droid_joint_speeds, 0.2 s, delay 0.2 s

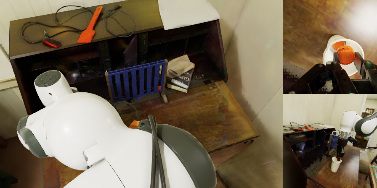R joints 21 -7 -7 -147 -1 140 -13, 429 114 125, 1 1 -100, -48 88 1, 30. Camera -4 4 908, 55 -20 -81, -34 -94 0

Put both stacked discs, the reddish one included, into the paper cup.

[0.01, -0.01, -0.01, -0.01, 0.00, 0.01, 0.01, 1.00]
